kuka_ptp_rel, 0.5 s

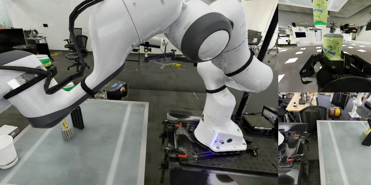R joints 47 45 -27 -76 -62 90 117, 710 78 379, 25 -96 -11, 97 24 3, 67. Camera 287 593 573, 9 -88 -47, -99 -11 1

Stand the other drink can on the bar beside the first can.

PTP_REL {A1 -0.40, A2 5.36, A3 0.46, A4 0.44, A5 0.61, A6 0.66, A7 4.29}
GRIP(26.3)
